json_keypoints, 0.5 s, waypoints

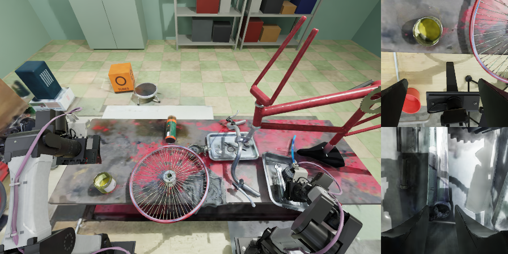R 212 -521 31, 50 -6 -87, -13 -99 -1, 32. L 269 371 320, 46 0 -89, 0 -100 0, 87. Camera -51 -5 881, 65 -3 -76, -3 -100 1
{"right": {"points": [152.7, -514.7, 135.0, 215.4, -495.9, 31.2, 208.9, -547.1, 30.7]}, "left": {"points": [213.5, 370.9, 426.8, 269.2, 317.3, 320.6, 268.8, 424.3, 320.2]}}

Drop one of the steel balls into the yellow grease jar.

{"right": {"points": [153.3, -513.2, 133.3, 217.9, -493.4, 30.9, 212.1, -543.9, 30.1]}, "left": {"points": [213.3, 370.9, 426.7, 269.2, 317.3, 320.6, 268.8, 424.3, 320.2]}}
